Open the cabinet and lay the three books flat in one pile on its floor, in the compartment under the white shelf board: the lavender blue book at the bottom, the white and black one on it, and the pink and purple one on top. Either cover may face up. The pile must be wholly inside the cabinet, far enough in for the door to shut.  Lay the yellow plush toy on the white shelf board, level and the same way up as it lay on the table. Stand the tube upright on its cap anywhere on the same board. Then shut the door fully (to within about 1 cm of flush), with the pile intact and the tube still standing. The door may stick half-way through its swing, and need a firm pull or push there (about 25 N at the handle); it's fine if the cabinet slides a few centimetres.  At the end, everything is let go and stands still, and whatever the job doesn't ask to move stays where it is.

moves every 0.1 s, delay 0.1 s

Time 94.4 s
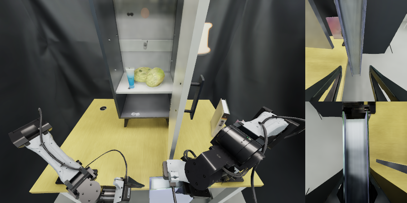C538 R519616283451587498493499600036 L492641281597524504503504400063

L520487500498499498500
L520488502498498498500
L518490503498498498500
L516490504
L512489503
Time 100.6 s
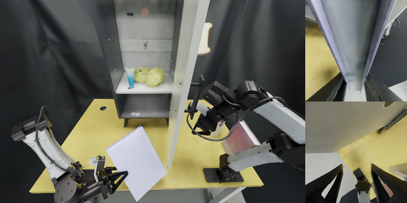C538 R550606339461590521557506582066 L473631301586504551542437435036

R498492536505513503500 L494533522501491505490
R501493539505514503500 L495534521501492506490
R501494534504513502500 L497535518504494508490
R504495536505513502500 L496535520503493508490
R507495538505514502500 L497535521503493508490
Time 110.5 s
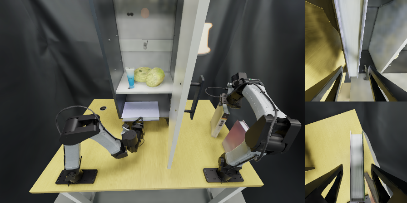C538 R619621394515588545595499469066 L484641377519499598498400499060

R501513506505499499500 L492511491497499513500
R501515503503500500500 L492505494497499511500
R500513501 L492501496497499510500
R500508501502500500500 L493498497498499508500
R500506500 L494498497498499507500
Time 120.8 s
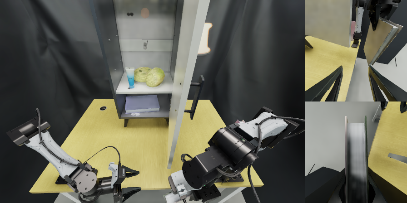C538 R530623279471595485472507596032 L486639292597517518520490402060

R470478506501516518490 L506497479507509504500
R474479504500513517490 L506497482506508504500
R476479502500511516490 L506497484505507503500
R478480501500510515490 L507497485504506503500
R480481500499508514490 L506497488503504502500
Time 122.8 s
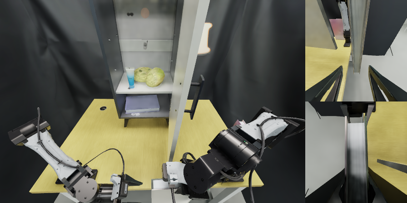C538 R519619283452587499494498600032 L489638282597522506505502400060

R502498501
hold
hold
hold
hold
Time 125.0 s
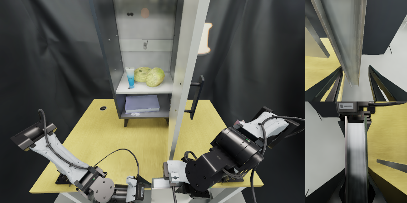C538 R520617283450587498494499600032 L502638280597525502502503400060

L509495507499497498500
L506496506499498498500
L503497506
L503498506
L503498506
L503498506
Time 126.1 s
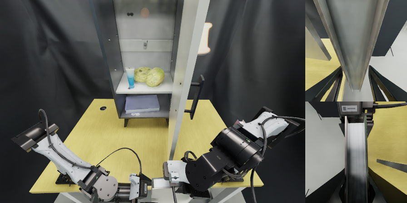C538 R520617283451587498494499600032 L505636282597523504504502400060

hold
L499502500
L499502500
L499502500
hold
L499502500
L499502500500500500460
L499502500500500501460
L499502500500500501460
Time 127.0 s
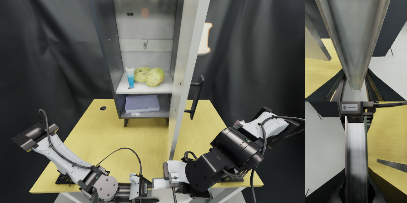C538 R520618283451587498494499600032 L505636282597523504504502400036

L499502500500500501470
L499502500500500501470
L499502500500500501470
R500500500500500500530
R500500500500500500530 L499502500
R500500500500500500526
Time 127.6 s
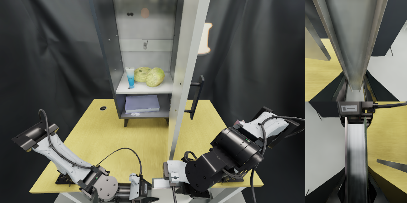C538 R519617283450586497494500600047 L504639282596526504503504400031

R503505501501500497500 L504483499498499493490
R504508502502500496500 L511458497494498485490
R504508502502500495500 L515448496492498480490
R510504504503500494500 L514449496492498481490
R516501505503500493500 L513451496492498481490
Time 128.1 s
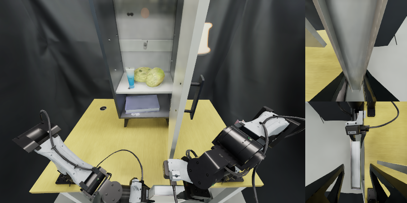C538 R519616283448585497494501600060 L501649283592538505501510400031

R525490505503500492500 L511456497493498484490
R533482504503499492500 L508465499494498487490
R528486503502499493500 L505476500496499491490
R531487499499493492500 L499489500498499495490
R535486496495487491500 L494499501
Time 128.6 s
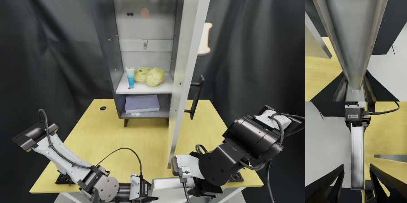C538 R526609283452588497492499600060 L504638282597525506505504400031

R529487494494487493500 L493504501
R531486501491486495500 L486506500500500502490
R534488509490485495500 L480509499501500503490
R534492517490487495500 L473512499501500504490
R534496519491487496500 L471516500502500506490
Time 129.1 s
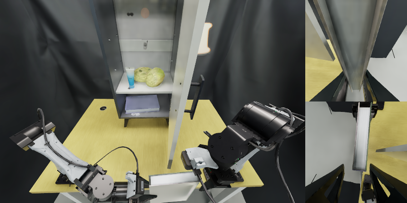C538 R535603285457589484480508598060 L502632283598520507507502400031

R530505518493489496500 L471520502502500507490
R525512517494490495500 L472522504502499507490
R519517517496493495500 L473523506499496506490
R515517517496495496500 L474522508497494505490
R513518518497497497500 L475523508495492504490
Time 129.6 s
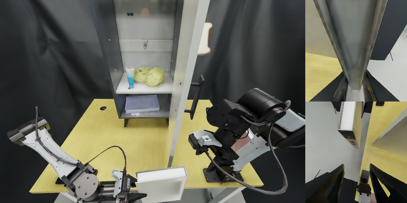C538 R543603297458588476477515596060 L493628283598516509509497400031

R511517519498499498500 L476526510494491503490
R510517520498501498500 L477529511494490503490
R508517521499502499500 L477530512494490503490
R508517522499504499500 L478528512493490502490
R507516522499504499500 L479525513492490501490
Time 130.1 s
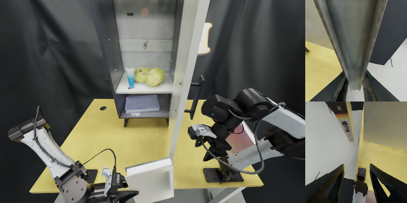C538 R547609309458589480485515598060 L485629285598513517519486403031

R507514522500506500500 L481525515492490501490
R507514523500506500500 L482526517493490502490
R508513523500507500500 L483528518495490502490
R508512523500508501500 L484530518495490503490
R509511522500509501500 L485531519496490503490
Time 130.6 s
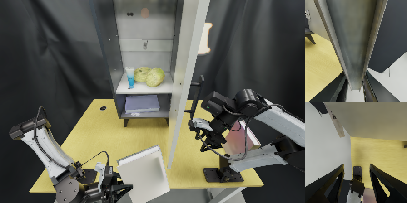C538 R551614321457590489501512599060 L480629289596509528529469410031

R509510521500509501500 L486532519497490504490
R510508521500509501500 L486531520497490504490
R511507521499509502500 L487531520498491504490
R512506520499510502500 L488531520498491504490
R513505518500510502500 L490532521499491505490
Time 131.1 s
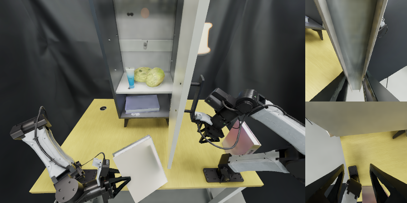C538 R556617333456590501520509598060 L476630295592507539537454419031

R514504515500509502500 L491531522499491505490
R515503515500509502500 L492531523500491506490
R516503514500509502500 L492531525500490506490
R516503513500509502500 L492531525500490506490
R517503511500509502500 L493531524500490506490
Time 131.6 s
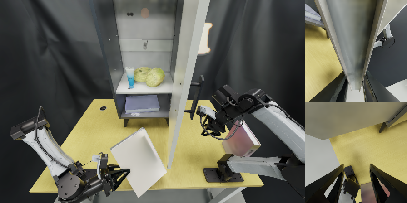C538 R564616343456589514538504592060 L475629302587505549542441431031

R517502510500510502500 L493532524501490506490
R518502508500510502500 L493531523501491507490
R518502507500509502500 L493532523501491507490
R518502506500509503500 L494533522501492508490
R518502505500509503500 L495533521501492508490
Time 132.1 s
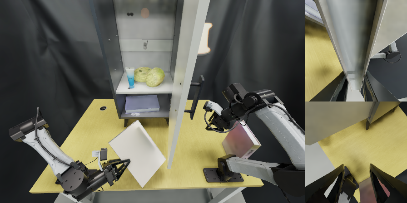C538 R573615350460587528556499583060 L474628310580503560544428446031

R517502504500509503500 L496533521501493508490
R516502503501509502500 L496533520501493508490
R516502502501509503500 L497533519501493509490
R516502502501509503500 L498533518501494509490
R517501502501509503500 L499532517501494509490
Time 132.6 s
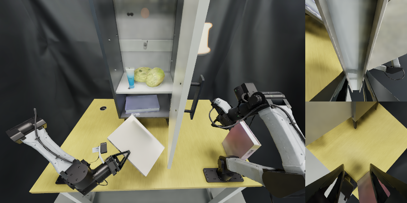C538 R583614354467585540571494571060 L473627318571501570541418460031

R516501501502508503500 L501530517501495509490
R515501500502509503500 L502528516501495508490
R514500500502509503500 L504526515500496508490
R514500499502508503500 L505524514499496507490
R515500500503509504500 L507522514499497506490
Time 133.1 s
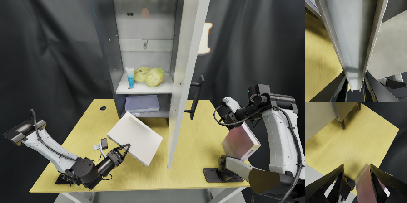C538 R593612355477583551582489555060 L472626326563501578536411472031

R515500500503509504500 L508521514499497506490
R513499499504508504500 L509522514499497506490
R512500499504508503500 L510521513498498506490
R512500499504508503500 L511520513498498505490
R512500499505508503500 L512520513498499505490
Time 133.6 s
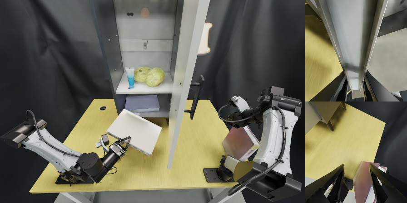C538 R603611355488580559591485538060 L472623334554499584525405483031

R513500499505509504500 L513521513498500505490
R514500499506509504500 L514521513498500505490
R513499500506508503500 L515520513497501505490
R513500499506508503500 L517520512497502505490
R512500499506508503500 L517521512497502505490
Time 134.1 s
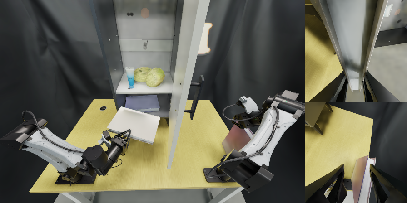C538 R612610353501577563597483520060 L472620341544498590510401492031

R513502498507508503500 L518524513497503506490
R513503498507508502500 L518525513497503506490
R512504497506507502500 L518524513498504506490
R509503498506506502500 L518524510498504508490
R507503499505504503500 L518525507498505509490
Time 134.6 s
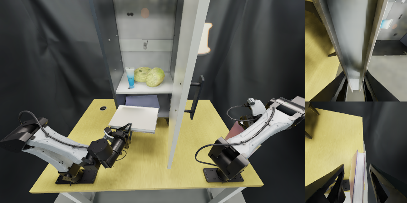C538 R620611350513575565598482502060 L473617349536496593496400498031

R502503501505502503500 L518526503499506511490
R501503502504501504500 L518527502500507514490
R501504501504502504500 L517529503500507516490
R502504500504503504500 L517528504500506516490
R502505500504503504500 L517528504500506516490
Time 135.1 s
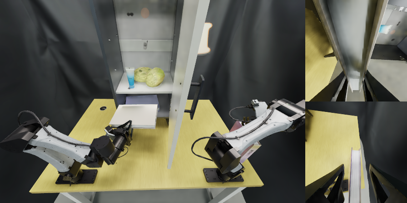C538 R623611348518574565598482494060 L473615352533496594488401500031

R500504502504502504500 L518529502500507517490
R498503503504501504500 L518530500500507518490
R497503504504500504500 L518530499501508518490
R497502504504499504500 L518531498501508519490
R497502504504499504500 L517532498501508519490
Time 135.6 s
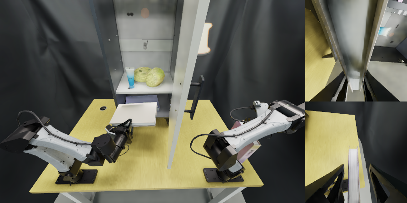C538 R625612347520574565598482490060 L473615353531496595486401500031

R496502504504499504500 L517531498501508519490
R496502505503498504500 L517531498501508519490
R496502504503498503500 L515529497501508518490
R497501503502499502500 L511524497500507516490
R498501502 L506519497500505513490
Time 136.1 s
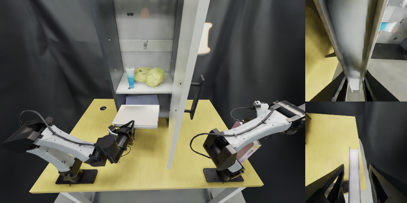C538 R624612348519572567598484490060 L476618353535497594492400500031

L501515499500502510490
L498511500500500507490
L496506501500498504490
L496501502
L496498502
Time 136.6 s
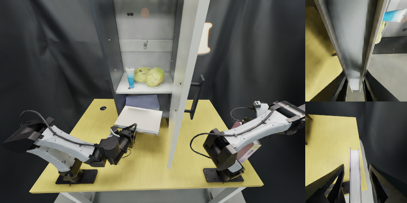C538 R624612348518572567598485490060 L478623352540501592504400500031

L497497501
L497497501
L497497501
L498497501
L499497500
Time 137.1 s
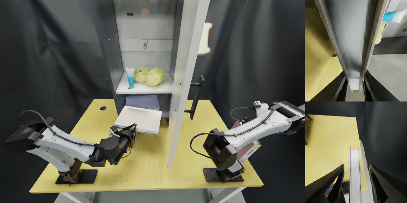C538 R624612348518572567598485490060 L477623352539501592504400500031

L500497500
L500497500
L501497500
L501497500
L501497500
L501497500
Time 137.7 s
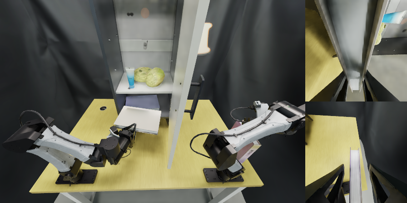C538 R624612348518572567598485490060 L477623353538501593504400500031

L501498500
hold
hold
hold
hold
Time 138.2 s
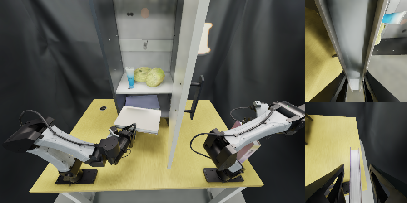C538 R624612348518572567598485490060 L477623353538501593503400500031

L502499504500501499490
L504499509
L508500523500500498490
L512501533
L515502540500499499490
L516503540500499499490
L515501531500500498490
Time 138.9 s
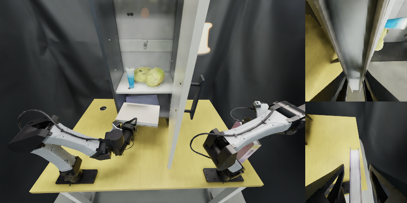C538 R624613348518572567598485490060 L477624365532501595504400500031

L514500531500499497490
L512500534501498497490
L511499537501497496490
L510499540501497496490
L510498540501498496490
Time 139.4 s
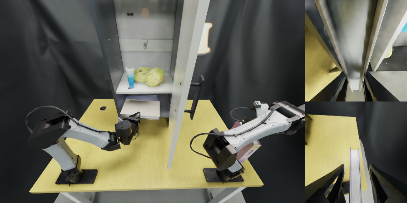C538 R624613348518572567598485490060 L480627381525503597506400502031

L511496537502499495490
L508497537502498494490
L505499538503498494490
L504496527503499494490
L502497518503499494490
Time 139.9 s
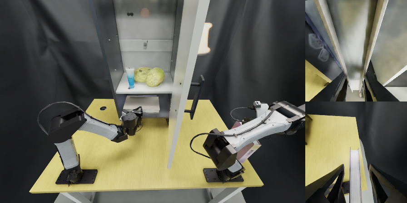C538 R624613348518572567598485490060 L481630397519504598506400503031

L502497510504499493490
L503502506503500495490
L503506504502500496490
L502507502
L502508500501500499490
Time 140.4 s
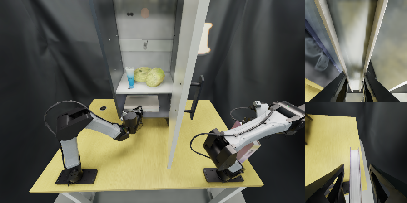C538 R624613348518572567598485490060 L480632401518502598503400501031

L502507500500500499530
L501506500500500500530
L501506500500500501526
L500516499497501505500
L500517499497501505500
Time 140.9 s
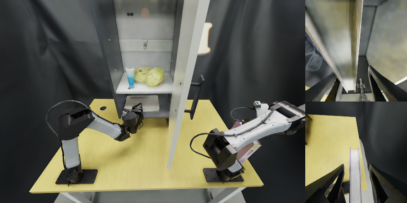C538 R624613348518572567598485490060 L481630401518498598498400498060

L500517499496501505500
L500517499497500505500
R502501499499501500500 L500517499497500505500
R504501498499503500500 L500516499497500504500
R506505498497505501500 L496514497497498504500
R508508498496506502500 L492513495497495503500
R507514500494505504500 L492513481497495503500
